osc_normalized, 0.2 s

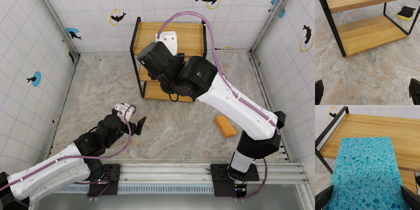R 302 0 410, 88 10 -46, 10 -99 -2, 67. L 218 128 169, 78 -45 -44, -50 -87 0, 96. Camera -121 2 845, 49 4 -87, 0 -100 -4

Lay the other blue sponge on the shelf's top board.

[0.000, 0.000, 0.000, 0.004, -0.006, -0.001, 0.45, 0.000, 0.000, 0.000, 0.000, 0.000, 0.000, -1.00]
